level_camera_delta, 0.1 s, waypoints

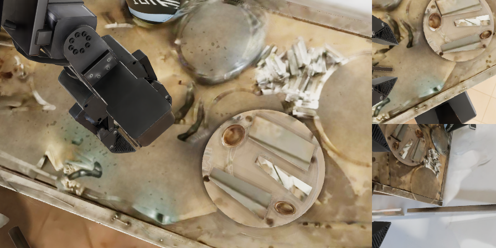R 178 545 -25, 6 60 80, 100 1 -8, 103. L -132 637 187, 15 98 -16, -74 1 -67, 54. Camera 707, -11 95 29, 99 12 0

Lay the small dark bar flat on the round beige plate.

L455500530502510503501
